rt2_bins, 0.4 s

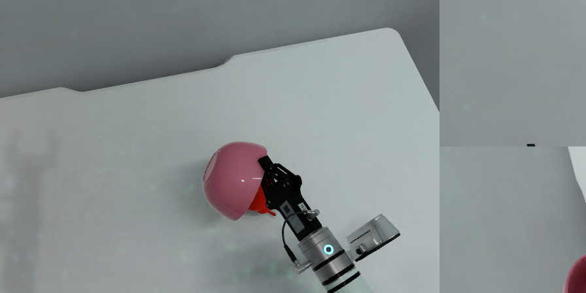R 372 -125 154, 96 29 4, -6 33 -94, 6. L 508 302 259, 96 -15 22, -19 -97 17, 62. Camera 116 13 811, 42 -10 -90, -24 -97 0

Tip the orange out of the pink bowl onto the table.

0 134 136 130 131 129 127 255 128 128 128 128 128 128 0
